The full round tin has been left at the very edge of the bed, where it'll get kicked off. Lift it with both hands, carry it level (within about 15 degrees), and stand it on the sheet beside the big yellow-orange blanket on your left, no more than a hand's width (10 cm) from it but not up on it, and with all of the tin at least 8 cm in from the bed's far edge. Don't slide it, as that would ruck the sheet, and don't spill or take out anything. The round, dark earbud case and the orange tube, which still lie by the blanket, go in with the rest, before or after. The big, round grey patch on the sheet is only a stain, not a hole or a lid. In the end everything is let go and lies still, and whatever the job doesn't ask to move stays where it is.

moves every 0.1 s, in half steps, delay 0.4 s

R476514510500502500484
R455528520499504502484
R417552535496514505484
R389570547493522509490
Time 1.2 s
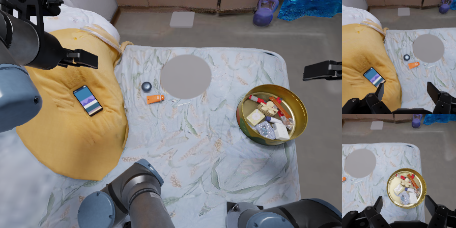C565 R591595311507588547599498488087 L436595328507588547599499487088

R363588557488534511495
R347598565485544515500
R337606568483552516500
R330610570482558518500
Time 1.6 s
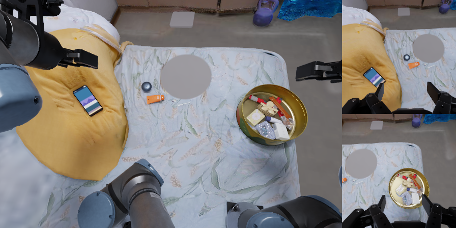C565 R584599313508589546599499485071 L436595328507588547599499487088

R328612570482560518500
R326612571482560520500
R324610571482560520500
R324610571482560520500
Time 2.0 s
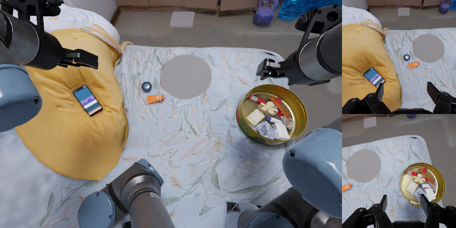C565 R566611321510592538594504466071 L436595328507588547599499487088

R324610571482560520500
R324610573482560520500
R324612573482562520500
R324612573482562520500
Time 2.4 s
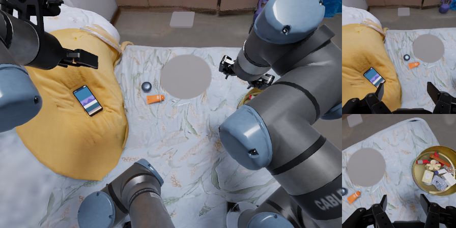C565 R545624330511595528582508443071 L436595328507588547599499487088

R324614573482562520500
R324616571482560520500
R326620571482560520500
R328622570482560520500
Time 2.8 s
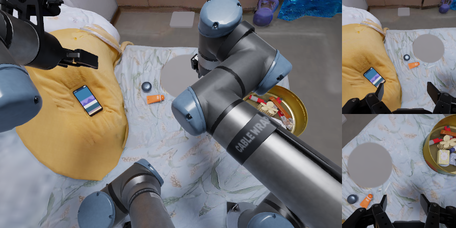C565 R524637339508598519564509424071 L436595328507588547599499487088

R333626567482558520500
R338630566482556518500
R352630560487544515500
R366628556490532512500
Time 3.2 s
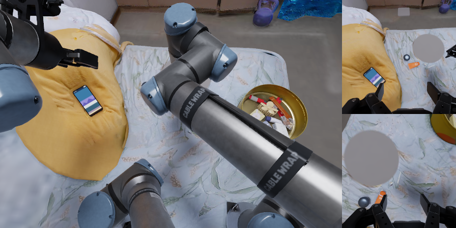C565 R506650346505599511545507411071 L436595328507588547599499487088

R389620547494520507500
R408614538497510503500
R434602529
R453590520
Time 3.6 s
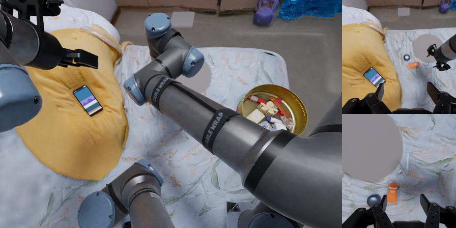C565 R487665354499600503523504403071 L436595328507588547599499487088

R470564512
R482542505
R489524503
R494512500
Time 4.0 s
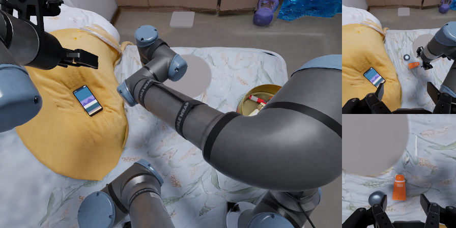C565 R475680360497600502517502401071 L436595328507588547599499487088

R496506501
R498504499
hold
hold
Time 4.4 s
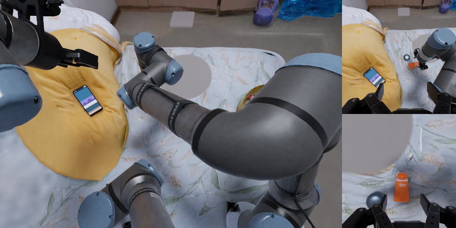C565 R473684360497600502517502401071 L436595328507588547599499487088

hold
hold
R502522501499502502500
R501544502499504502500
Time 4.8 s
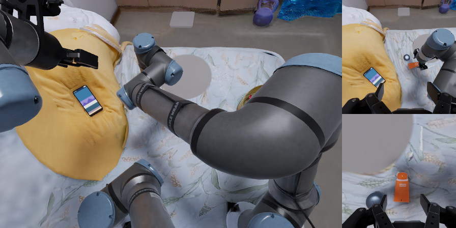C565 R472685361497600502517502401071 L436595328507588547599499487088

R503566503499506502500
R503582503499508502500
R503582503500506500500
R503580503
R501566502
R501554502
R501536502500502500460
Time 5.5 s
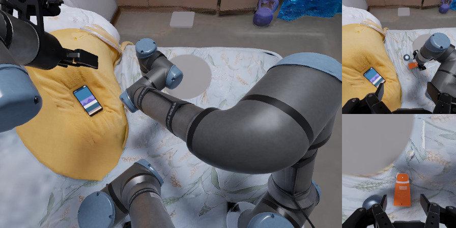C565 R472692361496600502515502401071 L436595328507588547599499487088

R501522502500502500460
R502510501500500500460
R504504501
R504500501500500500460
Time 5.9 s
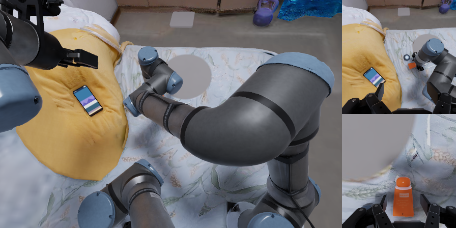C565 R472701361496600502514502401071 L436595328507588547599499487088

R504498501500500500460
R504480501500500500460
R502462501500500500460
R502436501500500500460
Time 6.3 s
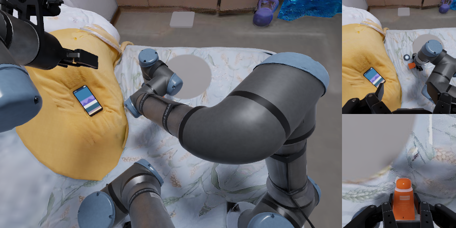C565 R472702361496600502513502401043 L436595328507588547599499487088

R499412502
R498402501
R498396501
R498420501
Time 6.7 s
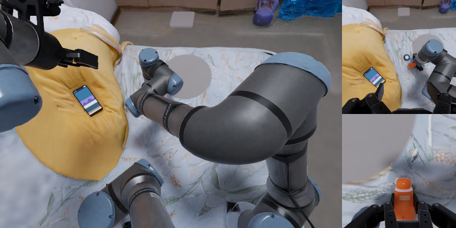C565 R473701361496600501513502401039 L436595328507588547599499487088

R498442501
R498466501
R498480501
R498488501
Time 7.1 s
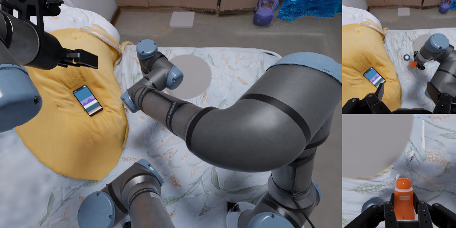C565 R473691361496600501513502401039 L436595328507588547599499487088

R498490501
R498492501
R498494501
hold
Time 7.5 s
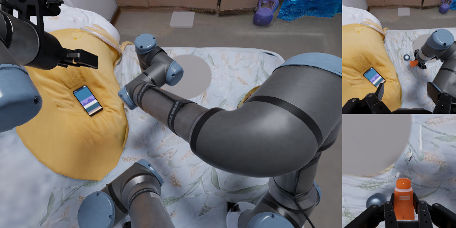C565 R473686361496600501513502401039 L436595328507588547599499487088

hold
hold
hold
hold
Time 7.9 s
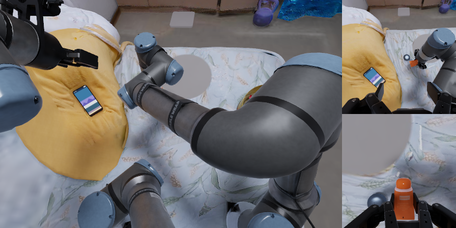C565 R473685361496600502513502401039 L436595328507588547599499487088

R527482493 L506522516
R554460486500496500490 L514544531498502501500
R598434476501484498490 L523582557489504503500
R635416470501474498490 L533612576482506503500
R665410461501464498490 L540638592476510506500
R687412457501456496490 L545654604471512506500
R700424453501450496490 L550666610469514508500
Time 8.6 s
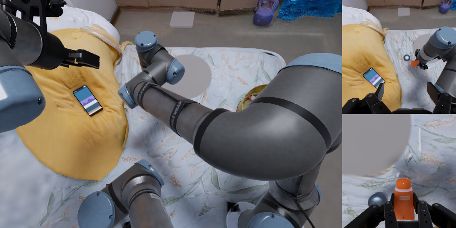C565 R475683361496600502514502401039 L437597330507588546599499486088

R710436449499448496490 L551672612466514509500
R717450447499446496490 L551676612466514509500
R719460446499446496490 L551678612466514509500
R721472446501444496490 L549678612466514509500
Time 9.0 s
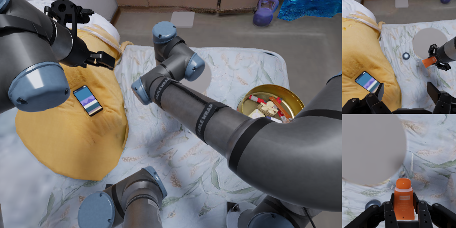C565 R496671356496600502530503405039 L442614342507593536598500482088

R721480446501444496490 L550678610466516509500
R724490445501444496490 L547680605466516509500
R724496445501444496490 L546680602466516509500
R724502445501446496490 L541674591471512508500
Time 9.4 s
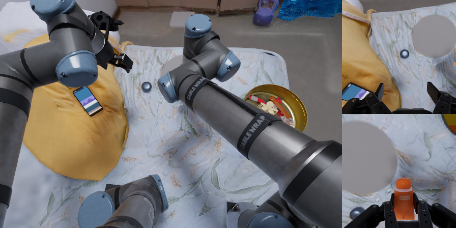C565 R518665351497600501548502412039 L447633354505597524597500477088

R724506445501446496490 L537666583473510507500
R724508445501446496490 L531650567482508505500
R724508445501444496490 L526636555488506505500
R724508445501444496490 L518616540493504502500
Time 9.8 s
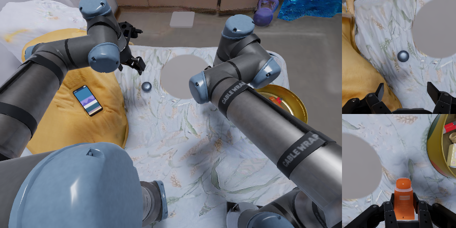C565 R548663344499600501569502428039 L453656368503600508595500470088

R722508444501446496490 L513598529
R710506447501452496490 L508568517
R700506448501460496490 L504544509
R677506455501472498490 L503526503
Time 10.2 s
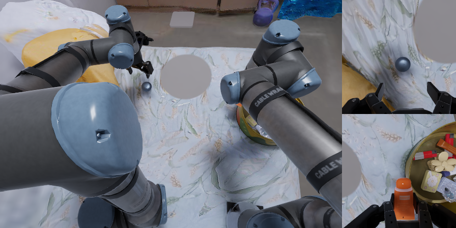C565 R572663339500600502582501443039 L456672375501600501595500467088

R659506460501482498490 L502516501
R632506467498490499490 L500508500
R610504473 L501504498
R576504482
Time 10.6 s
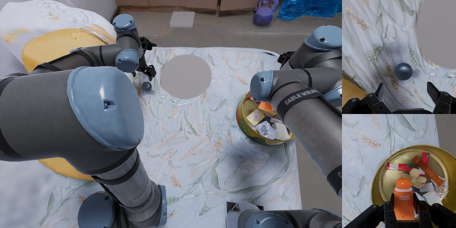C565 R600664332501600502593500463039 L457682378500600500594500467088

R547504486
R527504493
R514502496
R507502498
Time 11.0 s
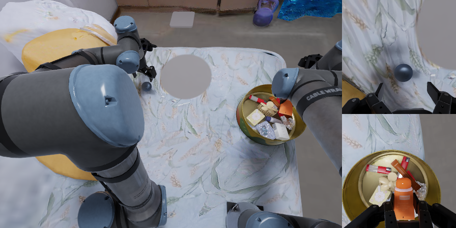C565 R615664328501600502594500467039 L457683378500600500594499467088

R504502499
hold
hold
hold
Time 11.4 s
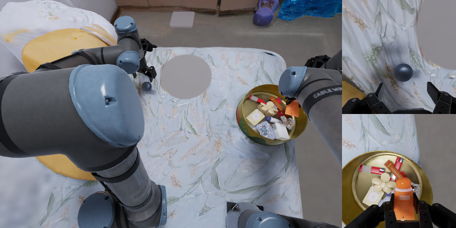C565 R618665328501600502594500467039 L457683378500600499594499467088

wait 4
R498522499 L502524501
R498544499 L502546501
R498570499 L502570501
R499586498 L503588497
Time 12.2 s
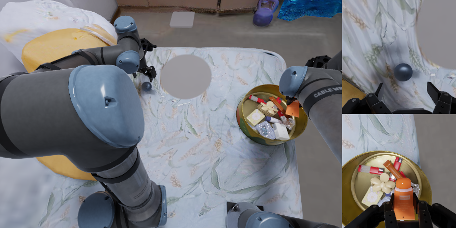C565 R619665327501600502594500467039 L457683378500600500594499467088

R501588498 L503588497
R501584498 L503584497
R501570498 L503570497
R501558498 L502558499
R501538498500500500514 L501540498500500500460
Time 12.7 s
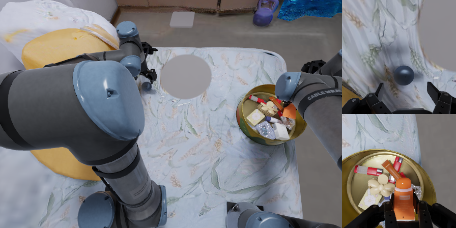C565 R619672328501600502594500467039 L458689378500600500594500467088

R501524498500500500514 L501526498500500500460
R501512498500500500514 L501516498500500500460
R501506498500500500514 L501510498
R501474498500500500513 L501506498498500499460
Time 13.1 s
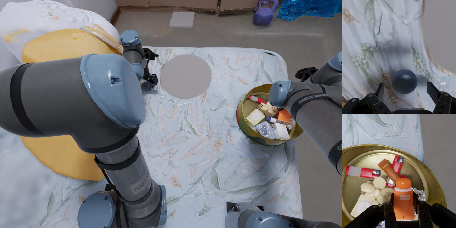C565 R619680328501600502594500467040 L458697378500600500594500467088

R501442498 L501504498498500499460
R513402483 L501484498498500499460
R525368470 L501466498498500499460
R559384431502512499500 L501440498498500499460
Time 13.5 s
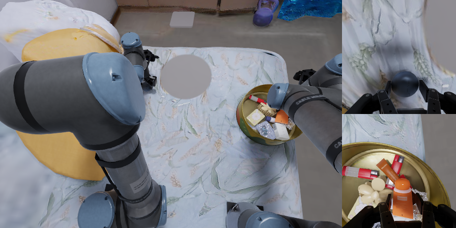C565 R619682328501600502594500467054 L458699378500600500594500467056

R585410397504522499500 L499414502
R604444376504532499491 L499402502
R610470367504536499491 L499398502
R603490371504536499491 L499420502
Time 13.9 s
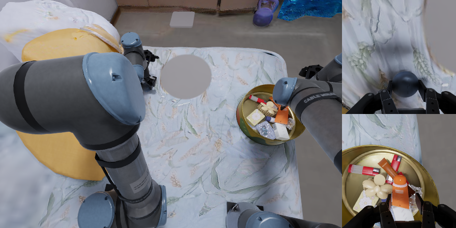C565 R620673326501600501594500467053 L458699377500600499594499467056

R596498382504534499490 L499442502
R580500400502528499500 L499464502
R567502417502522499500 L499478502
R545500442502514501500 L501486502
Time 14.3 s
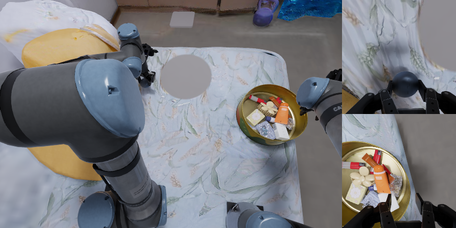C565 R632665313502600503590500456050 L458689377500600499594499467056

R529500464502508501500 L501490502
R516498480 L499494502
R507498490 L499496502
R504498495
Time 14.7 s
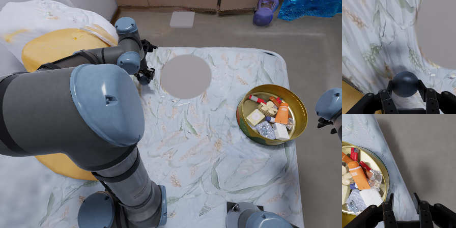C565 R643665299502600504583500445043 L458684377500600499594499467056

hold
hold
hold
hold
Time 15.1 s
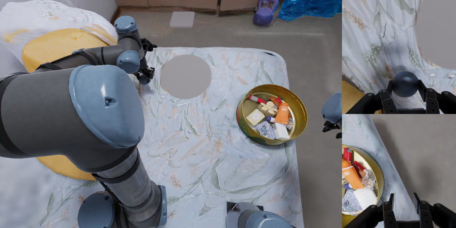C565 R645665297502600505582501443043 L458683378501600499594499467056

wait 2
L528482489
L554460478
L596436461500504500490
L631418448502506501490
L659414437502510501490
L678416428502512501490
L692426423502514501490
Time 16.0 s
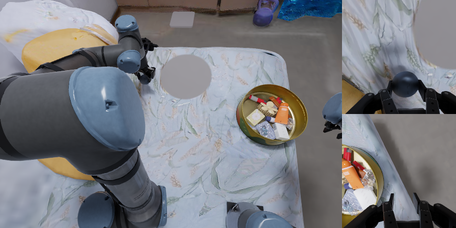C565 R645665296502600505582501443043 L460681377501600499594499467056

L700436419502514501490
L704450417502516501490
L707460415502516501490
L709470414502516501490
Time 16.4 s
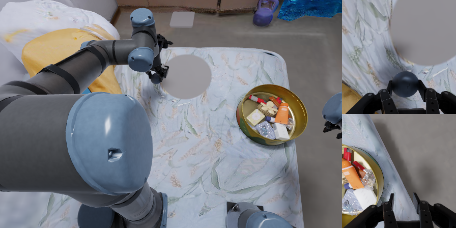C565 R645665296502600505582501443043 L481670369500600500593500463056

L711478414502514501490
L711488414502514501490
L712498412502514501490
L712502412502514501490
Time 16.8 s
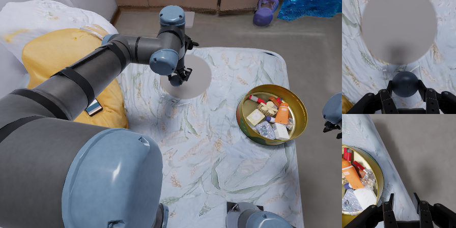C565 R645665296502600505582501443043 L506665359500600501590500457056

L712506412502516501490
L712506412500516500490
L712508412500516500490
L712508412500512500490
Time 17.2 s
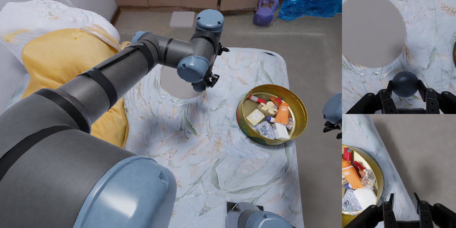C565 R645665296502600505582501443043 L528663351500600502588500452056

L712508411500510500490
L705522415500506500490
L696538418
L656568432
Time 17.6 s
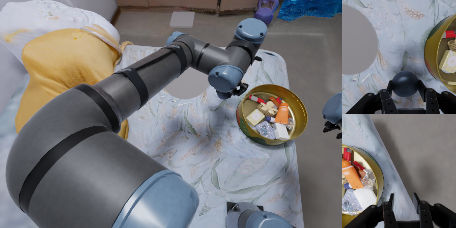C565 R645665296502600505582501443043 L553663341501600502584501446056

L621596447
L576606465
L545610480
L524596488
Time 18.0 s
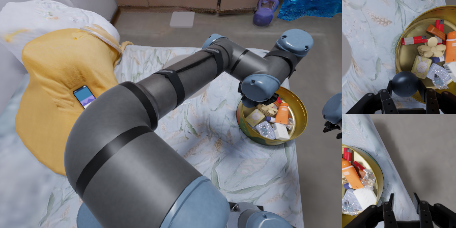C565 R645665296502600505582501443043 L578665331501600502583500444056

L510582493
L504558495499500502517
L502536494499500502517
L499520496499500502517
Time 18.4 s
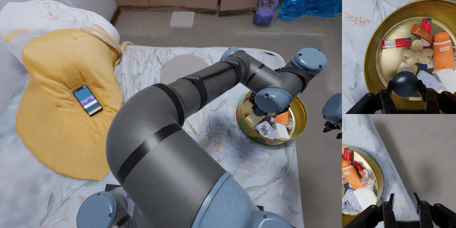C565 R645665296502600505582501443043 L590678326501600502583500444056

L499512496499500502517
L499482496499500502516
L499454496
L496416501
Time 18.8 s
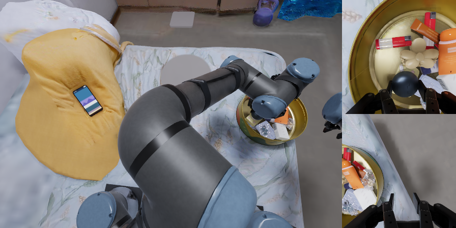C565 R645665296502600505582501443043 L590684326501600502583501444056

L495378509
R477502514 L476380533502500499473
R456506531 L458394559504500499473
R436510544 L446426574506500500473
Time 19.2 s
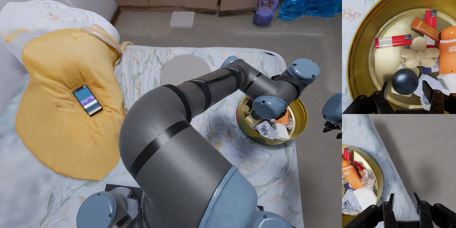C565 R645665296502600505582501443043 L590682326500600502583501444073

R421514552501500502500 L439456583
R423514551 L443476577504500499485
R428514548 L449490569
R447510535 L463496550
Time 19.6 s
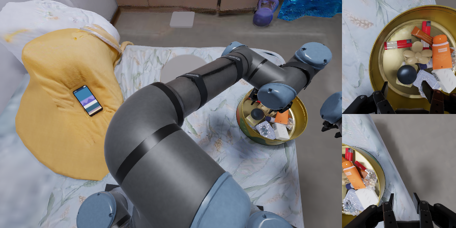C565 R643665298502600505582501443043 L588670329500600503583501444067

R465506521 L474498532
R480504511 L485498517
R490502506 L492496508
R495502503 L497496503
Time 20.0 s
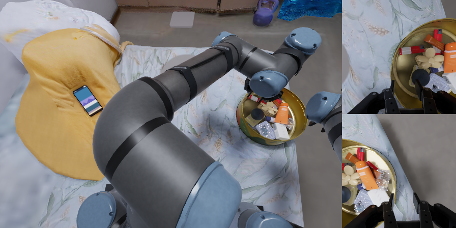C565 R634667304501600505582502443043 L581667338500600504583502444045

hold
hold
L503500497
L503500497
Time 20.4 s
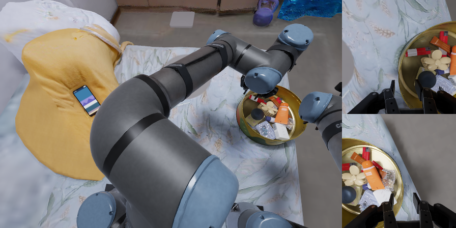C565 R631667306501600505582502443043 L579667341501600505583502444045

L503500497
L503500497
hold
hold
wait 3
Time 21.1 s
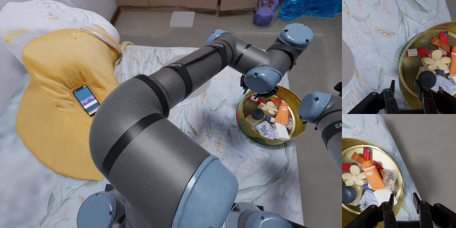C565 R631667306501600505582502443043 L579666341500600505583502444045

R500526500500500500483 L494526507500500500482
R502552501500500500483 L487552511500500500482
R502572501500500500483 L485574515500500500482
R502584501 L483590516
R502576501500500500494 L486584513500500500493
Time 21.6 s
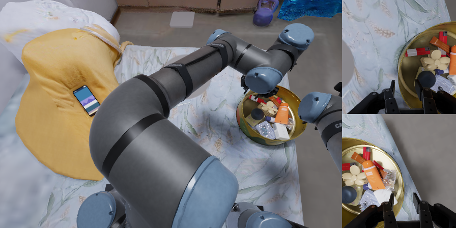C565 R631668306501600505582502443043 L579666341501600505583502444045

R502566501 L489572509
R500544500500500500473 L493552504500500500473
R500526500500500500473 L495534503500500500473
R500512500500500500473 L496518501500500500473
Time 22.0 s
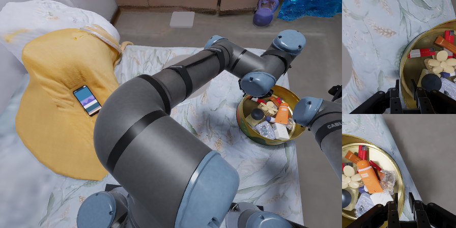C565 R631675307501600505582502443026 L578673343501600505583502444027

R500502500 L496508501
R500496500500500500484 L496502499499500502485
R498494501 L499500498
R498492501 L499496498
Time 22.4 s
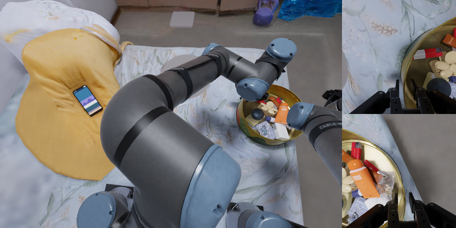C565 R631681307501600505582502443021 L577679343501600506583502444022

R498488501 L499494498
R499482502 L501486498
R499476502 L500480500
R499464504 L500468500
